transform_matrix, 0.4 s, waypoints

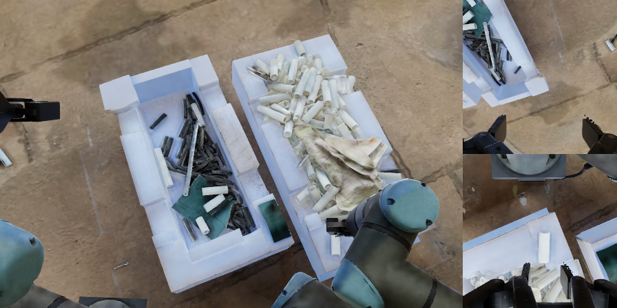R 233 -255 226, 5 0 -100, 2 100 0, 38. L 371 344 496, 50 1 -87, 1 100 2, 88. Camera 77 -6 1075, 36 1 -93, 4 -100 0
right matrix: -0.999 0.019 0.051 0.233 0.019 1.000 0.000 -0.255 -0.051 0.001 -0.999 0.226; gripper: 0.038
left matrix: -0.866 0.009 0.501 0.371 0.016 1.000 0.009 0.344 -0.500 0.016 -0.866 0.496; gripper: 0.088

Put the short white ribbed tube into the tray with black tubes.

right matrix: -1.000 0.020 -0.005 0.229 0.020 1.000 0.003 -0.254 0.005 0.003 -1.000 0.176; gripper: 0.039
